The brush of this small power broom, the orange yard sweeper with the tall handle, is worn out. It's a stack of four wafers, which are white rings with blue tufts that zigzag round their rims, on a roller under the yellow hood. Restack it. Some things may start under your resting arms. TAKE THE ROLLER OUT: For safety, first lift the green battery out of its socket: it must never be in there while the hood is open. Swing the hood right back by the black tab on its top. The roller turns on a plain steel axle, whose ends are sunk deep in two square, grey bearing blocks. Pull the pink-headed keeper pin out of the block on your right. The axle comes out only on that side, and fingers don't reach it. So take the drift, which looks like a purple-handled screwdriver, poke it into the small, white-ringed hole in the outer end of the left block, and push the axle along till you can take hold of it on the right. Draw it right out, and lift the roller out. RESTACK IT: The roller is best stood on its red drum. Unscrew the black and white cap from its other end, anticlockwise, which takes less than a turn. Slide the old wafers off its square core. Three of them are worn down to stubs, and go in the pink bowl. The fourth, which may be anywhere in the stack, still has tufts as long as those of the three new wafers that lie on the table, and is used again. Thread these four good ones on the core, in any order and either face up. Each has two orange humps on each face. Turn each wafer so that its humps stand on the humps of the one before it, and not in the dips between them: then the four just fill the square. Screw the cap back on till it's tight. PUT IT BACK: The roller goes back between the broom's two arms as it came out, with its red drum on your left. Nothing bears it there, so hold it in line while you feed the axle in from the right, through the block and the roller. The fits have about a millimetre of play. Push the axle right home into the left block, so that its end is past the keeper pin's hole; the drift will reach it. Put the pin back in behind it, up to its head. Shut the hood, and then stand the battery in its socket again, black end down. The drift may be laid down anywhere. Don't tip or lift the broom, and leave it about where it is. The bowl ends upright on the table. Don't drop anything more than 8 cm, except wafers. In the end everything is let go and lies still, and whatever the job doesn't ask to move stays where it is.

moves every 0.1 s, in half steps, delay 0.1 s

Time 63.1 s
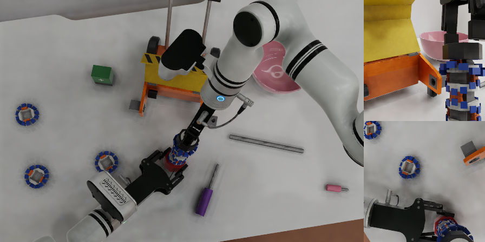C576 R504715293473592472546538580058e561632277 L497741286565539565571500429045e431666203

R493512495
R495514495
R492514497
R495514495
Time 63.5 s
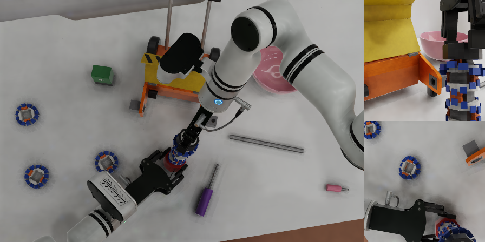C576 R503717293472592472546538580058e560633276 L497741286565539565571500429045e431666203

R495510495
R496506497500498500460
R496502499500498500460
R496500499500500500460
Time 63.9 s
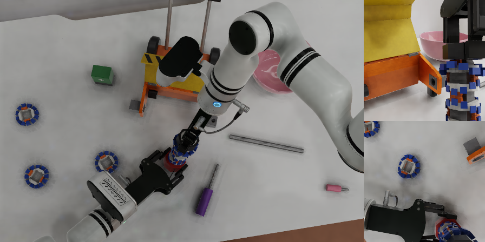C576 R503719292473592472546538580043e559634276 L497741286565539565571500429046e431666203

R496500499500500500460
R496500499500500502460
R496500499500500502460
hold
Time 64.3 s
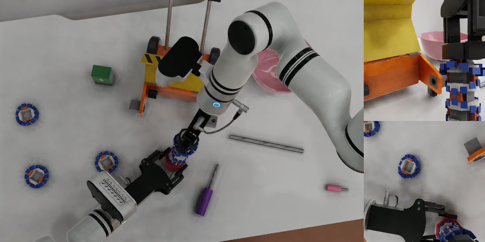C576 R502719292473592472546538580042e559634276 L497742286565539565571500429046e431666203

hold
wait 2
L500500500500502500514
L502500500500502500514
L502500500500500500512
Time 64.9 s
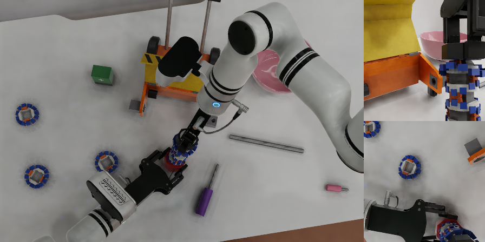C576 R502719292472592472546538580042e559634276 L497741286566539565570500429051e431666203

hold
hold
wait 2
R493500491510504487490 L498502500
R486500484520508477490 L498506500
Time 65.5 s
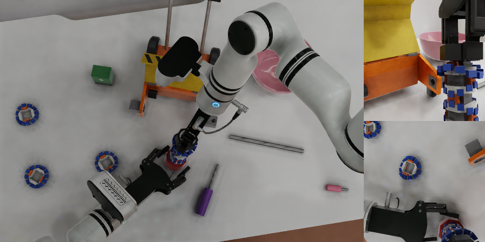C576 R502719292474593473548537580042e559634276 L497741286565539565570500429058e431666203

R479498480526502476490 L496508497
R482500483524502478490 L498506500
R486498488516498486490
R491500492514500488490 L500502502
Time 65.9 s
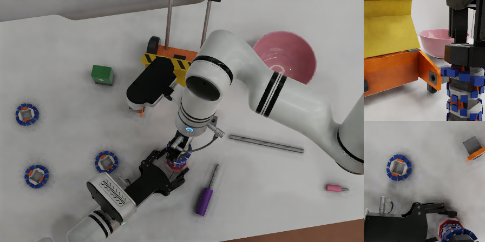C576 R498719288488599488556517581042e556634276 L496743286565539565571500429058e432667203

R493500495514504486490
R487498490512500488490 L500502500
R491498492512500490490 L500502500
R495500495509500491490
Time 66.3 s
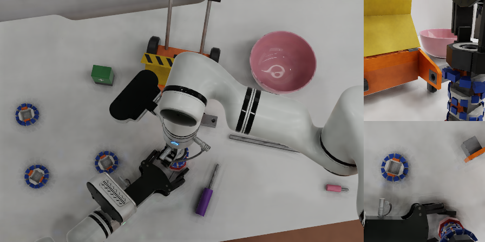C576 R497719286497600497559505580042e550633275 L496743286565539565571500429058e432667204

R496506497507500495490 L498502502
R498510500505502495490 L498504500
R498506500
hold
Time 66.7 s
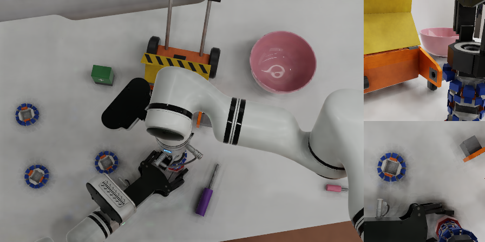C576 R496720285501600501560499580042e547633274 L496744286565539565571500429058e433667204

L500498502500500500460
L500500502500500500460
L500500502500500500460
L500500500500500500460
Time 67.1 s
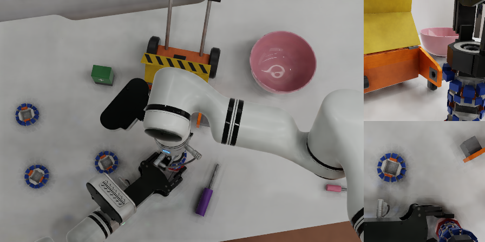C576 R496720285501600501560499580042e547632274 L496744286565539565571500429047e433667204

L500500500500500500460
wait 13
R500502500500488500490
R500502500500478500490
R500502500500476500490
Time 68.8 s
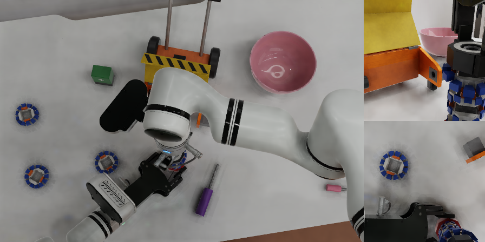C576 R496720285501600501555499583042e547632274 L496744286565539565571500429047e433667205

R500502500500476500490
R500502500500474500490
R500500500498474500490
R500500500498476500490
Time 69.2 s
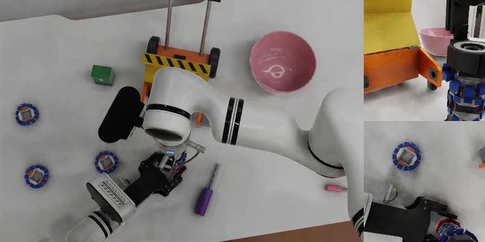C576 R496720285501600501538499592042e547632274 L496744286565539565571500429047e433667205

R500500502500476500490
R500500502500464500490
R500500502500454500490e497484506
R500500502500452500490e497484506
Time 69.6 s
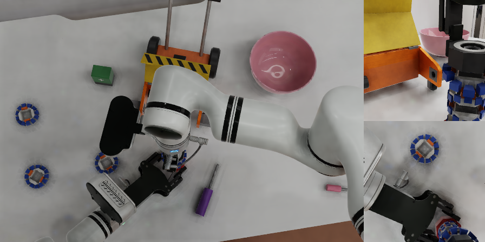C576 R496719286501600501514499599042e546631274 L496744286565539565571500429047e433667205

R500500502498452500490
R500496502498458500490
R500490500500464500490
R500492502500480500490
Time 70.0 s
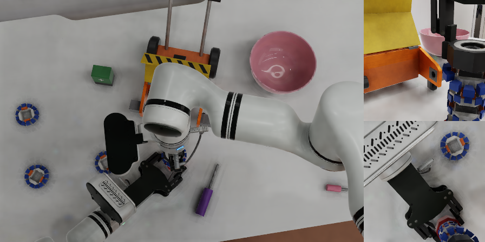C576 R496719286501600500480500598042e546628275 L496744286565539565571500429047e433667205

R500496502
hold
hold
hold
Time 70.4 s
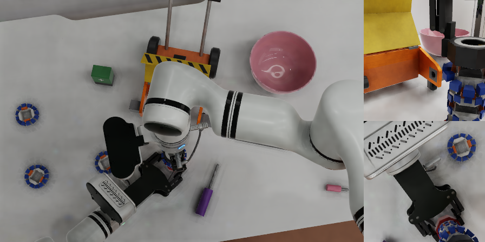C576 R496719286501600500475501597042e546627276 L496744286565539565571500429047e433667205

R500474502503500494490
R500450500504500490490
R506458499503500494490
R512478502
R535490497
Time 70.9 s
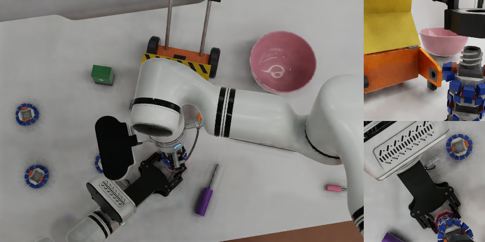C576 R497711285505600502474500597042e545624276 L496744286565539565571500429047e433667205

R554496492
R570500493
R574502494
R576502494
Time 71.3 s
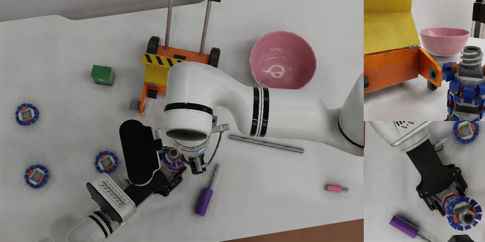C576 R507710283505600501474500597042e555624279 L496744286565539565571500429047e433667205

R549502498
R547512497
R558522493500500502490
R566526492
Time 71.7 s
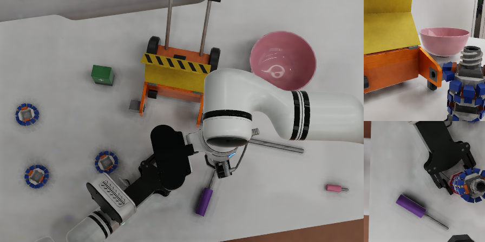C576 R519712282505600501474500597042e567626279 L496744286565539565571500429047e433667205

R549542496
R535560497
R531566497
R515540496
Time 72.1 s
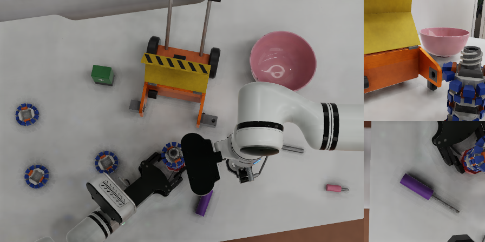C576 R528721281505600501474500597042e576630277 L496744286565539565571500429047e433667205

R515542496
R516558499
R525562496
R512542498
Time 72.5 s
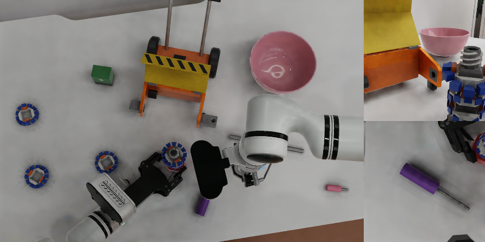C576 R532732280505600501474500597042e579635274 L496744286565539565571500429047e433667205

R509536497
R506536499
R506532499
R504524499
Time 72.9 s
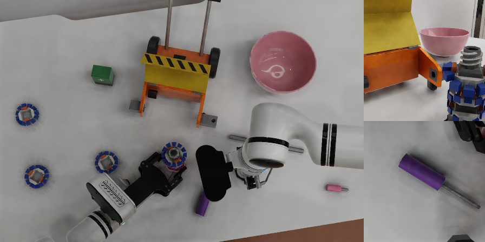C576 R534739280505600501474500597042e580639272 L496744286565539565571500429047e433667205

R502520498e504516488
R502514498
R500512500
R500514502
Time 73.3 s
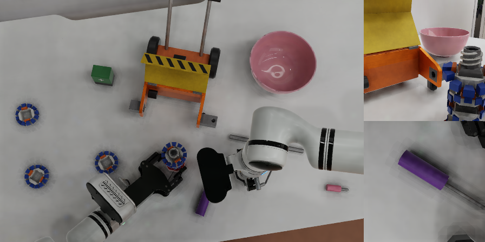C576 R535743280505600501474500597042e580642270 L496744286565539565571500429047e433667205

R500516500
R500516498
R500512500
R500506500502500502518
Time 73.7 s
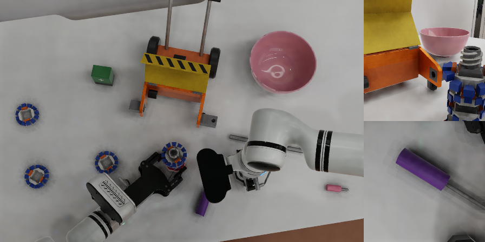C576 R535745280505600501474500597042e579643270 L496744286565539565571500429047e433667205

R500504500502500502518
R500502500500500500515
hold
hold
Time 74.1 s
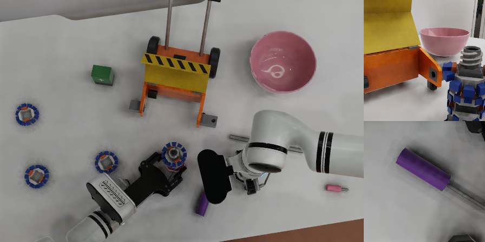C576 R535746280504600501474500597058e580643269 L496744286565539565571500429047e433667205

hold
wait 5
R494474501500504502500
R488448500501506506500
R471448505504516515500
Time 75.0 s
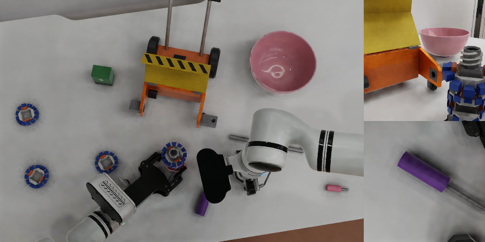C576 R534742279503600501476500597058e581642270 L496744286565539565571500429047e433667205

R463460506503524519500
R456470507502526523500
R452472510504528523500
R452474509504530523500
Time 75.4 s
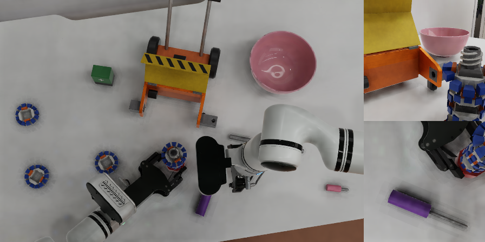C576 R525734280489599503493496600058e585641269 L496744286565539565571500429047e433667205

R450474508504528525500
R452474507502528525500
R450472508502530525500
R448474506504530525500
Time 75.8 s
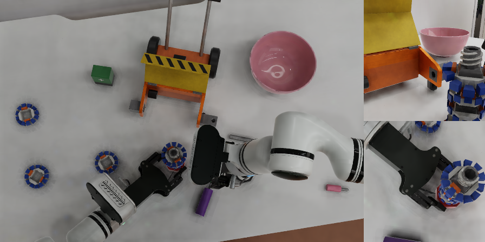C576 R515729282474596510516495599058e589645265 L496744286565539565571500429047e433667205

R449474504504528525500
R451474504502526523500
R454476507503524521500
R471486503502514512500
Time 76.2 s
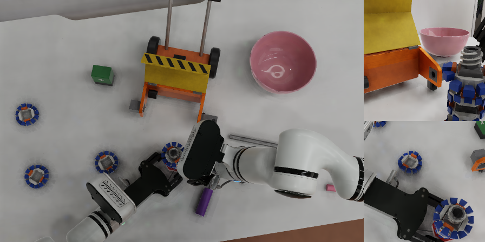C576 R505724283461590518537497593058e589650259 L496744286565539565571500429047e433667205

R477496504501508508500
R474498508501508506500
R479500507501506506500
R485502508
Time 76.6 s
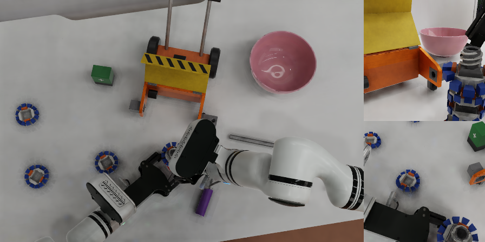C576 R500722284457588522543499590058e587653257 L496744286565539565571500429047e433667205

R489506508
R487504508
R487504508
R486504510
